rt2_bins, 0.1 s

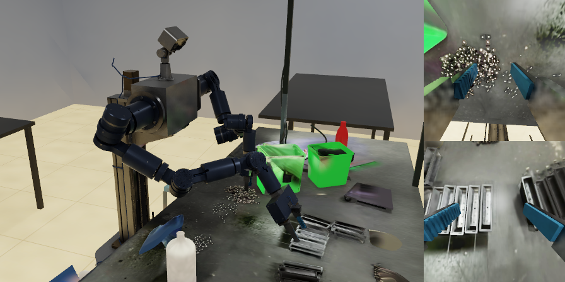R 732 -228 96, 57 -3 -82, -6 -100 0, 92. L 438 66 89, 1 0 -100, 7 -100 0, 50. Base. Camera 935 -1523 911, -37 86 -34, 92 39 0

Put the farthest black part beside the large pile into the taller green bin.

0 128 128 128 128 128 128 1 131 127 125 128 128 128 52 128 128 128
